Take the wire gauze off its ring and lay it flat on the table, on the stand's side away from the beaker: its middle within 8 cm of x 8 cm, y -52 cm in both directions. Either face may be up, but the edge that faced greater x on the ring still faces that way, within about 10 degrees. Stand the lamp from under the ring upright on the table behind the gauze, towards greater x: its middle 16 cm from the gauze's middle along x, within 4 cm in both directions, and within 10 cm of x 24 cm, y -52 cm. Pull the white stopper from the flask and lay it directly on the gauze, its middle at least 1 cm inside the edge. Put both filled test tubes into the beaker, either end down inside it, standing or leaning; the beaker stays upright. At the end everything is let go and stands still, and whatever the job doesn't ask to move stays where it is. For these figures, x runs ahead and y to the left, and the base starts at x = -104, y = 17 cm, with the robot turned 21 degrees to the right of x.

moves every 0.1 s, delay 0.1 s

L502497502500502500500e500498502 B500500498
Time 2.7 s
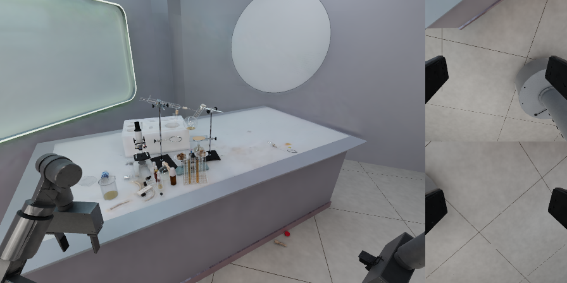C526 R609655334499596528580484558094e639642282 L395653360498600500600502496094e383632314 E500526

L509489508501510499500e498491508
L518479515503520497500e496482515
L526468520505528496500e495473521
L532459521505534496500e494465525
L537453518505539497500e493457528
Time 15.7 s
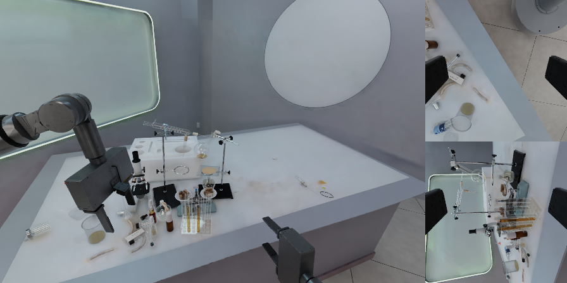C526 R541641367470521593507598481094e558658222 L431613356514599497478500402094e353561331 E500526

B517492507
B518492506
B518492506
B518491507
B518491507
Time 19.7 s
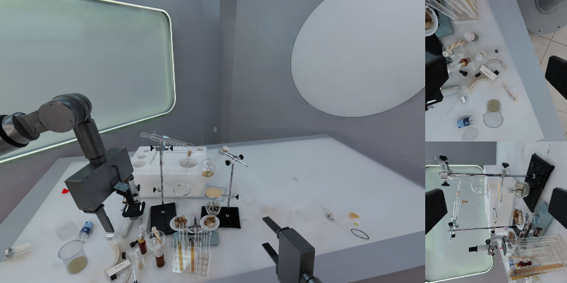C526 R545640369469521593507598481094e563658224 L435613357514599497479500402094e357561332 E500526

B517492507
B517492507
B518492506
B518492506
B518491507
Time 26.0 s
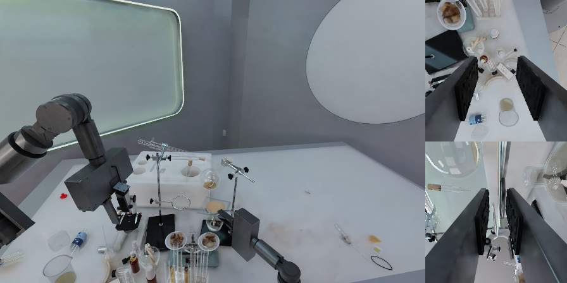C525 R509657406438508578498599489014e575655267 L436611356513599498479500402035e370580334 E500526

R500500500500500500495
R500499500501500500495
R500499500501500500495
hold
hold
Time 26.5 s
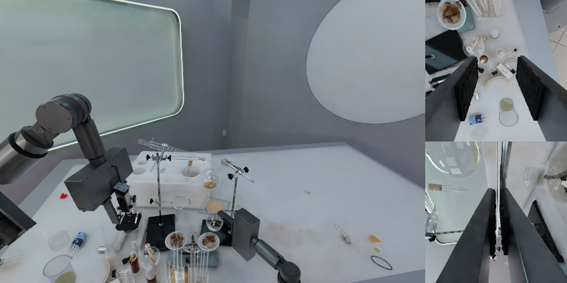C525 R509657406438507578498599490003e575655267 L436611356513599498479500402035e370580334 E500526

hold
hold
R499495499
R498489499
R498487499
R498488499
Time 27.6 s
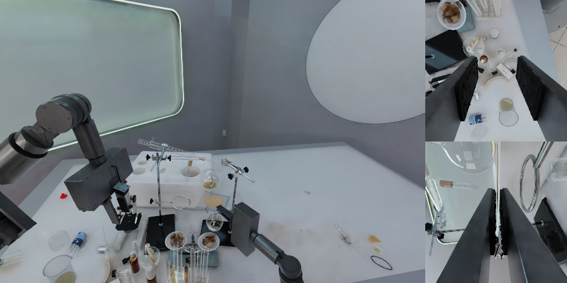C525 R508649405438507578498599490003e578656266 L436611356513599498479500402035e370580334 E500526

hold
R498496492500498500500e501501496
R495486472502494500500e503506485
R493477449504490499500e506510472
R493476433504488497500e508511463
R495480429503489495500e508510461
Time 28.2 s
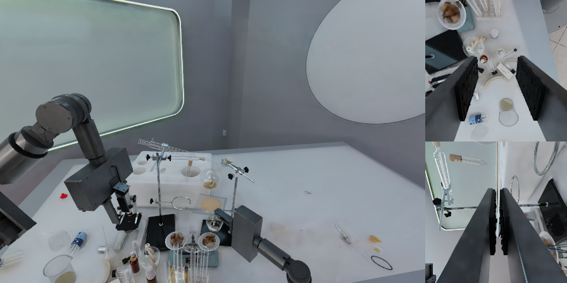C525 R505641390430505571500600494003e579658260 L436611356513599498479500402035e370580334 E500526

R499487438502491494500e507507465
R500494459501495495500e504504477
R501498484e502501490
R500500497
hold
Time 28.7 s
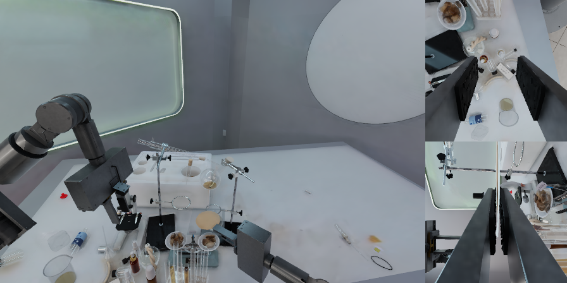C525 R504636368423508564508600497002e583661248 L436611356513599498479500402035e370580334 E500526

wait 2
R517516508498500498500e510501504
R561553525494501491500e534502513
R619584540489503485500e561501521
R585553526492503490500e542500515
R604544522492503491500e549496515
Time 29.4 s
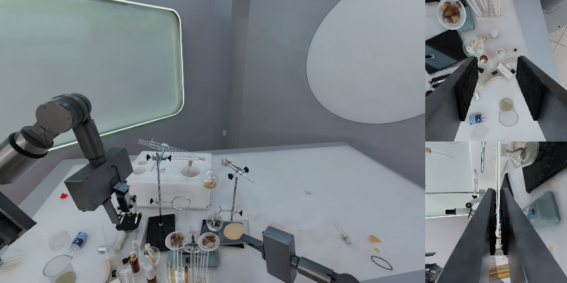C525 R533658378427525563521597486003e597661252 L436611356513599497479500402035e370580334 E500526

R647548521490503491500e568490520
R605525515494504494500e548492512
R580508505496503497500e537491508
R571505502496502498500e533491507
R543500503499502499500e519494504
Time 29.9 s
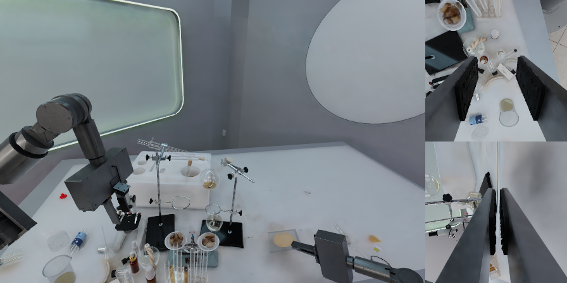C526 R586677384433540563529592473002e620661259 L437615357513599497479500402035e371584336 E500526

R507499500
hold
hold
hold
R500505499
R500511499500501499500
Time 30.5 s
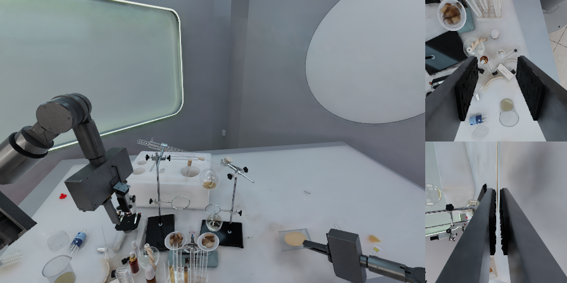C526 R593677384434540563530591473002e624660260 L437615357513599497479500402035e371584336 E500526

R500512499
R500511499
R500508499
R500506500
R500504500499500500520
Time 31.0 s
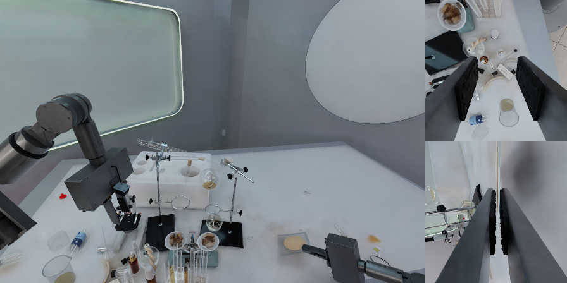C526 R593682384435541564530591472002e624661259 L437615357513599497479500402035e371584336 E500526

R500502500499500500520
R502504499496500496520
R503508497492500491512
R505509496490500487514
R505510495488500486511
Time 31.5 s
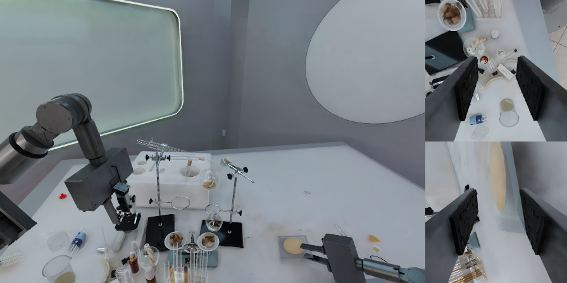C526 R593685383439552560537586463038e625660260 L437615357513599497479500402035e371584336 E500526

R508507494491500489508
R511505493495499493505
R508504494497500496500
R508501493
R509499492
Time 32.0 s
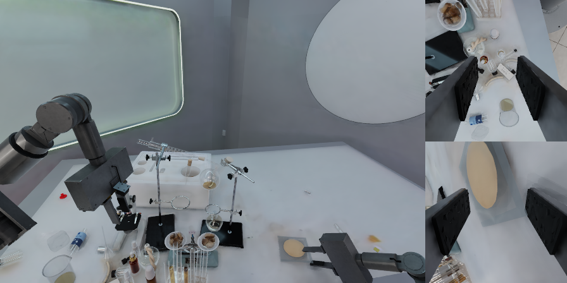C526 R597688379447567552548574454050e630658263 L437615357513599497479500402035e371584336 E500526

R508500492
R508498493
R507497493
R507496494
R505497495
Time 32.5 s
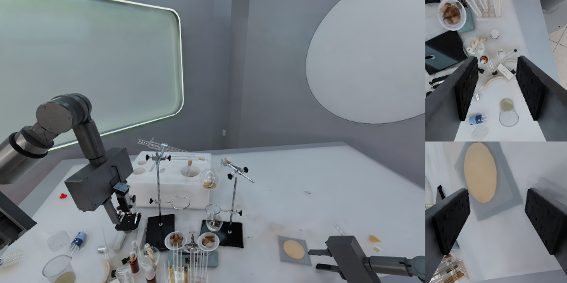C526 R601687376447567552548574454050e633658261 L437615357513599497479500402035e371584336 E500526

R505493495
R505489495
R505490496
R504490497
R504488497
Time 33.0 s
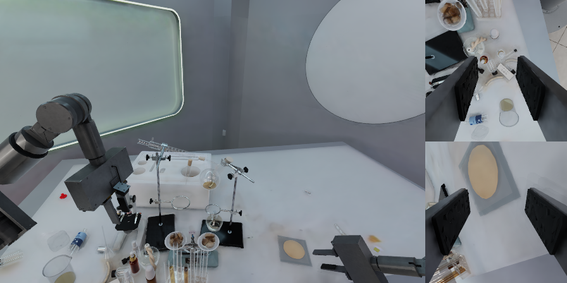C526 R603683373447567552548574453050e635657259 L437615357513599497479500402035e371584336 E500526

R503489497
R502494498
hold
hold
hold
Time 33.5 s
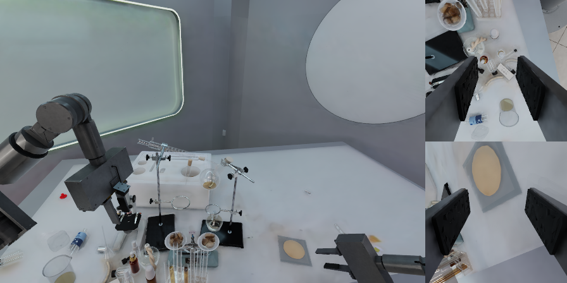C526 R604680372447567552548574453050e635657261 L437615357513599497479500402035e371584336 E500526

R493502502499499500500e497500505
R473505507498497498500e488501514
R447507513498495495500e477501524
R425506518499493493500e466500534
R411501521500492490500e457497541
R404492522503491487500e453492546
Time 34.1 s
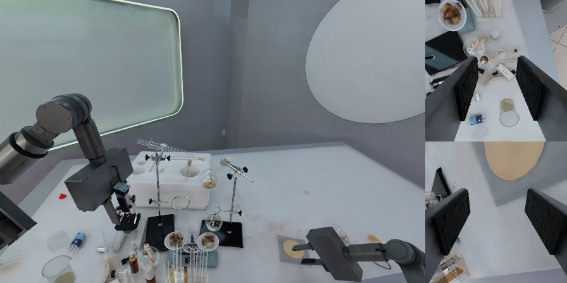C526 R580683378450573545558568455050e626656271 L437615357513599497479500402035e371584336 E500526

R404483521507490486500e451487546
R410476520510491485500e452483543
R420471517511493485500e456480539
R433469514512494487500e463480532
R451473511511496490500e472484523
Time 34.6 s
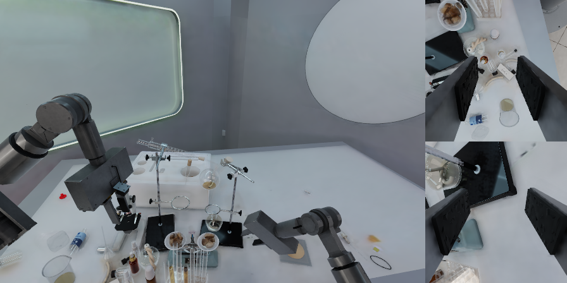C526 R532672390465579551581553475050e603649293 L437615357513599497479500402035e371584336 E500526

R471483506507498494500e483490513
R489492502503499498500e494496505
R498498501
hold
hold
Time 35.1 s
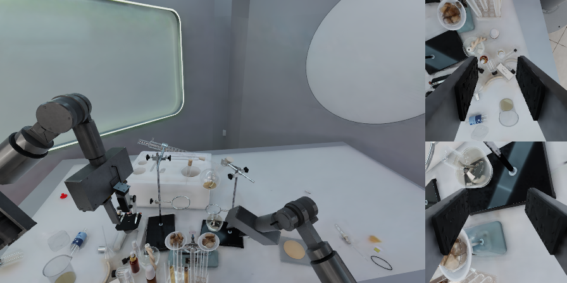C526 R524667392468577555584550479050e596645299 L437615357513599497479500402035e371584336 E500526

hold
R498502501501500499500e499499500
R493505504503499495500e496497503
R487509508507499491500e493494507
R481510512511498487500e490492510
R479510516514497484500e487489512
R478506519517496483500e486487513
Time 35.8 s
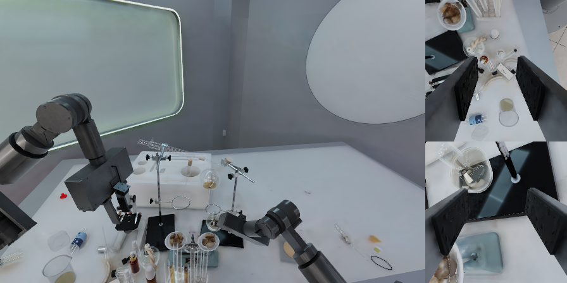C526 R519672396479574563592538486050e594643302 L437615357513599497479500402035e371584336 E500526

R478500521520494482500e487487513
R478495522521493482500e487486513
R479491520520493484500e488486512
R482489517518493487500e491488511
R485489512514494490500e494490508
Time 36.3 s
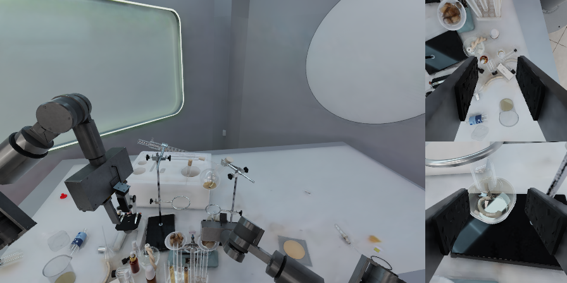C526 R509672407492553584600509504050e587636308 L437615357513599497479500402035e371584336 E500526

R491493507509496494500e496494505
R496497503504498497500e499498502
hold
hold
hold
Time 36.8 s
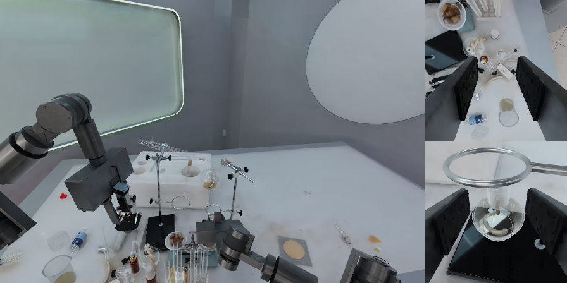C526 R506669410492545589600500509050e586634310 L437615357513599497479500402035e371584336 E500526

hold
R500502505
R499505511
R499505511e491508490
R499505510500500501495e489511486
R499508510499500501495
R499506510499500500495
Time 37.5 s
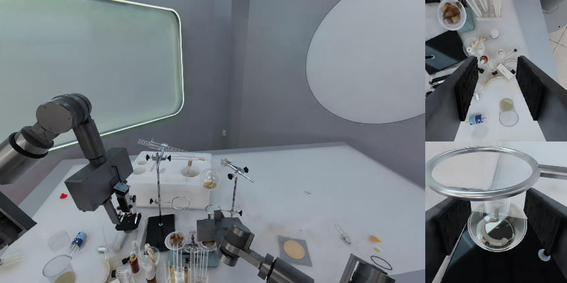C526 R506672415491544589600500510047e583636308 L437615357513599497479500402035e371584336 E500526

R498504509e488505490
R498504509e486508487
R499505504500500501495
R499501501500500500495
R500500500500500500490
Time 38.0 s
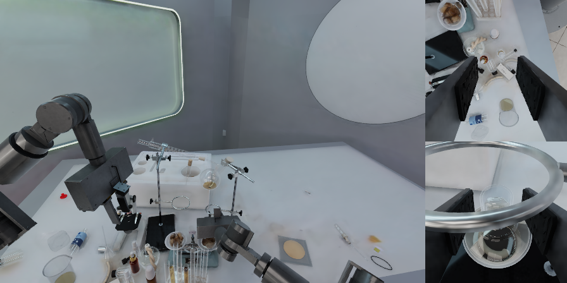C526 R505674419491545589600500510041e578637305 L437615357513599497479500402035e371584336 E500526

R500499500500500500490
R500500500500500500490
R500500500500500500490
R500500500500500500490
R500500500500500500490
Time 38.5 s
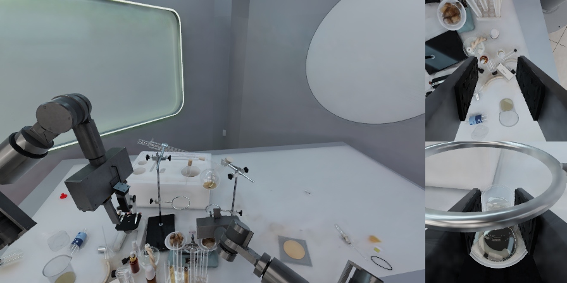C526 R505674419491545589600500510028e578637305 L437615357513599497479500402035e371584336 E500526

R500500499500500500495
R500499500500500500495
R501497495499498500495
R503494490498497500505
R504495492499498500500
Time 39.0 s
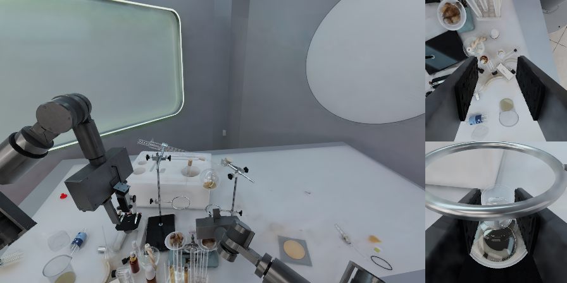C526 R504673417489546588599500512028e580638305 L437615357513599497479500402035e371584336 E500526

R504497491498495499500e512510492
R504499488496491499500e519511493
R505501490496493500500
R505499490497493499500
R505498488496492499500
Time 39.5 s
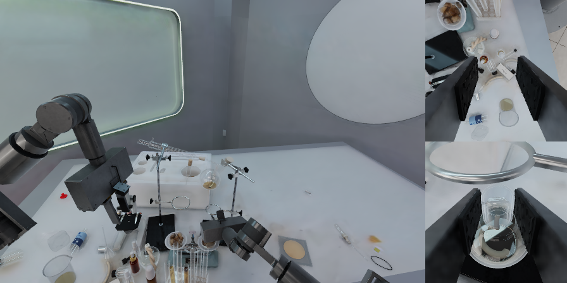C526 R506672411479551583597499525028e589642302 L437615357513599497479500402035e371584336 E500526

R505499490497493500500
R506498491500495501500e516508493
R507497489502495501500e517511488
R506499491502497501500
R508499492505499502500
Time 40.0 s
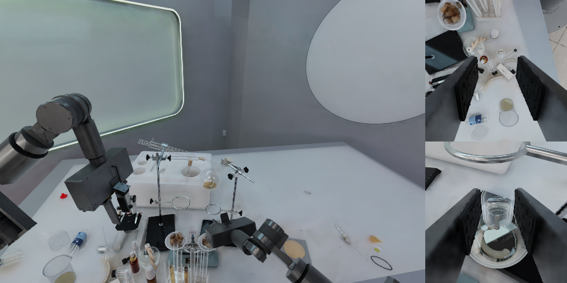C526 R509671406471551581594500534028e598645300 L437615357513599497479500402035e371584336 E500526

R509496491509499504500
R507497491507499503500
R508497492506500502500
R509496492506500502500
R508498492505500502500
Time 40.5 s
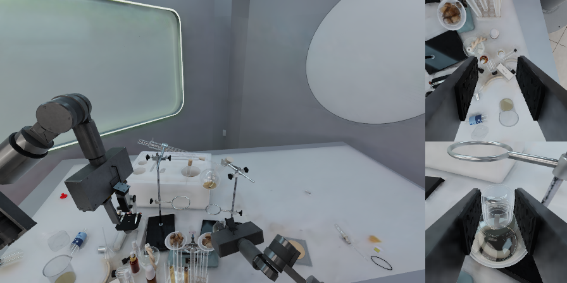C526 R513669402468539586594500535028e605650293 L437615357513599497479500402035e371584336 E500526

R510497493502501501500
R511496493499501500500
R509496494
R509497494497501499500
R511497493495502498500
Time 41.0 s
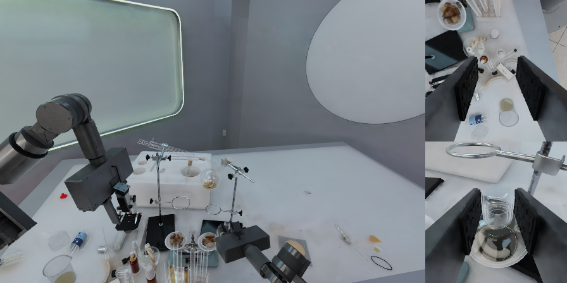C526 R517668398468538587594501534028e609652289 L437615357513599497479500402035e371584336 E500526

R510497495496502498500
R510495497497501498500
R511495498497501499500
R510495499497501499500
R509495501
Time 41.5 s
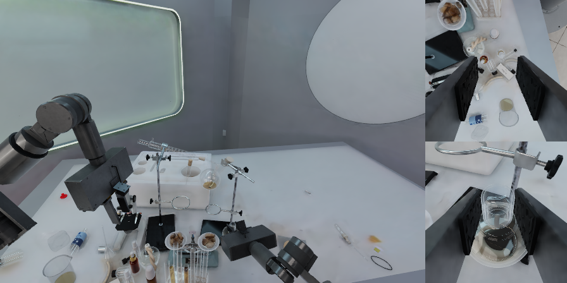C526 R523666396472545585595500532028e611651291 L437615357513599497479500402035e371584336 E500526

R508494503
R508495503
R506495502
R506496502
R506496503
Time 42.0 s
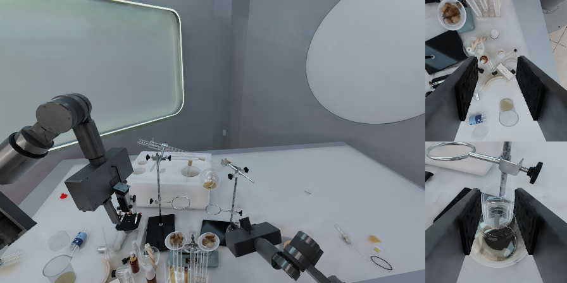C526 R526664397472546584595500531028e614650292 L437615357513599497479500402035e371584336 E500526

R505497503
R504497502
R504497502
R504497502
R503498501
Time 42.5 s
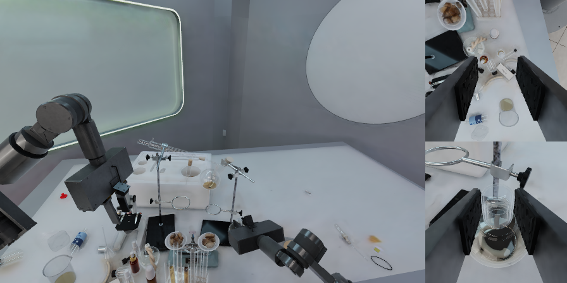C526 R529662398472546584595500531028e616649293 L437615357513599497479500402035e371584336 E500526

R503498501
R503498502
R502497502
R502498501
R502498501
